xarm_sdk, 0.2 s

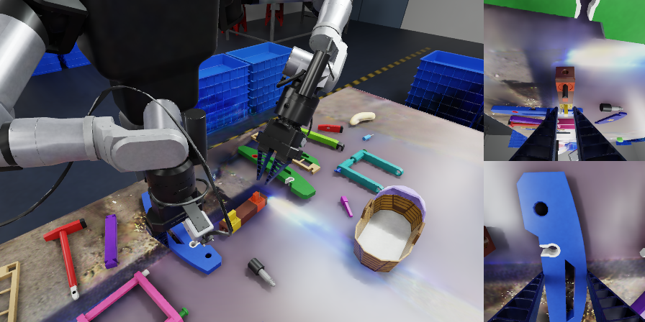R 304 -159 14, 1 0 -100, 2 -100 0, 56. L 333 73 80, 5 -50 -86, 99 13 -2, 23. Camera 720 -321 550, -61 51 -60, 64 77 0
right.set_servo_cartesian([303.6, -159.5, 13.8, 179.8, -0.3, 1.1])
right.set_gripper_position(464)
left.set_servo_cartesian([332.6, 72.8, 79.6, -178.6, 30.2, 98.0])
left.set_gripper_position(191)

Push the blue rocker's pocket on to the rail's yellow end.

right.set_servo_cartesian([303.6, -159.4, 13.8, 179.8, -0.4, 1.2])
right.set_gripper_position(126)
left.set_servo_cartesian([332.6, 72.6, 79.6, -178.6, 30.1, 97.9])
left.set_gripper_position(197)
